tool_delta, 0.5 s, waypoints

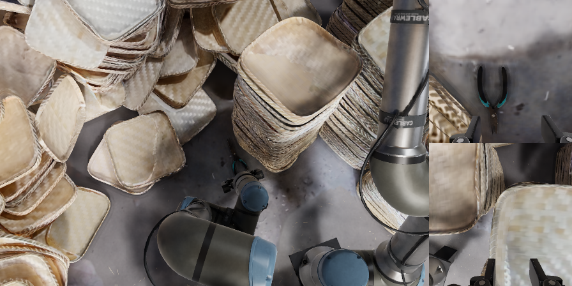R 445 836 546, -6 99 -9, 76 10 65, 38. L 85 1421 307, -9 93 36, -93 5 -36, 66. Camera 1541, 0 96 29, 100 0 0

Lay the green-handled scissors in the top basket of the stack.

R500500500500500500499 L505475608500498500501
